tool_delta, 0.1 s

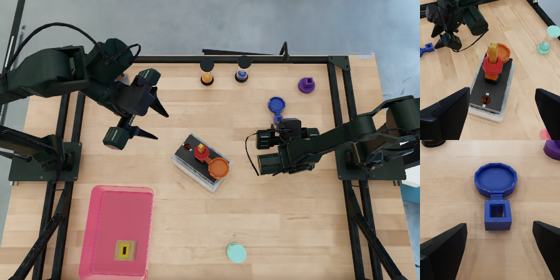R 227 905 338, -4 60 80, 100 1 4, 54. L -121 632 240, 66 70 -27, -37 0 -93, 55. Camera 932, -1 95 31, 100 1 0

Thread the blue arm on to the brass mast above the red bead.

R500500513500500500501 L500500500500500500501
